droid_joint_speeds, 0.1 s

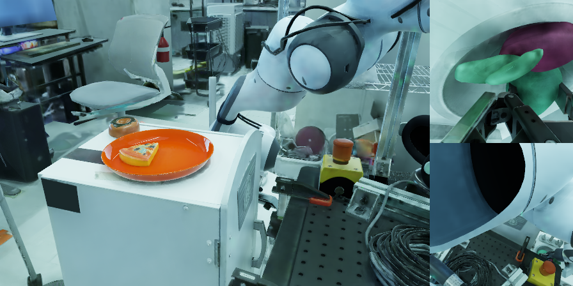R joints -25 91 -16 -63 63 121 -125, 521 -247 -374, 12 56 -82, -78 56 27, 46. Camera 242 476 278, 35 -84 -41, -92 -38 0

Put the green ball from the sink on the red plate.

[0.00, -0.51, -0.06, -0.65, 0.00, -0.03, -0.21, 0.93]
